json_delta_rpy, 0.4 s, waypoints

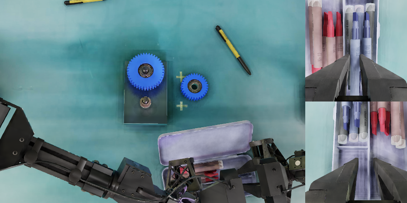R -173 -204 16, -13 67 -73, 98 19 -1, 16. L -200 -107 36, 8 -38 -92, -99 -16 -1, 10. Camera -160 5 804, 21 -2 -98, 0 -100 2

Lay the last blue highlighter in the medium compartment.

{"right": {"position": {"x": 4.0, "y": 0.0, "z": -4.0}, "rotation": {"roll": -0.1, "pitch": 0.3, "yaw": -0.5}}, "left": {"position": {"x": 0.0, "y": -0.6, "z": 2.9}, "rotation": {"roll": -0.1, "pitch": 0.4, "yaw": 0.6}, "grip": 0.00}}
